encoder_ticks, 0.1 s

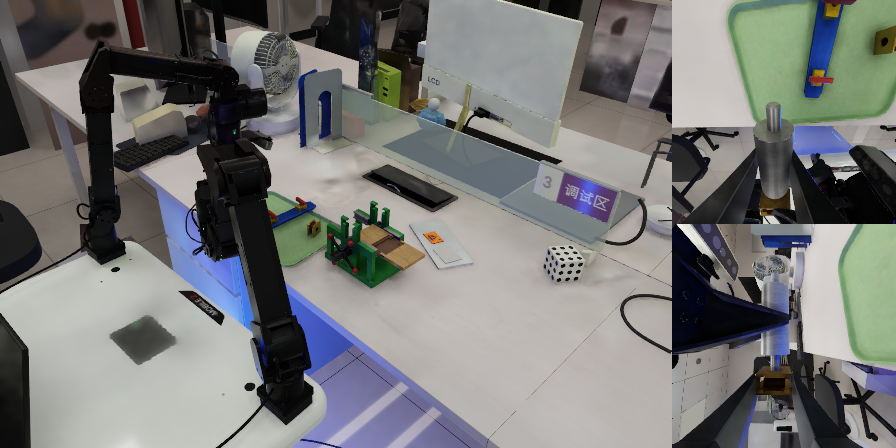R joints 70 123 52 72 16 88, 225 183 131, 58 81 -1, -1 0 -100, 32. L joints -23 97 83 -75 -1 -16, 287 186 130, -1 1 -100, -11 -99 -1, 30. Camera -377 -765 754, 61 57 -55, 68 -73 0
2839,3443,2636,2865,2230,3049,32,1791,3153,2994,1199,2034,1865,30

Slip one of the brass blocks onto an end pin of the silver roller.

2818,3447,2646,2858,2217,3044,0,1792,3152,2993,1195,2041,1866,0
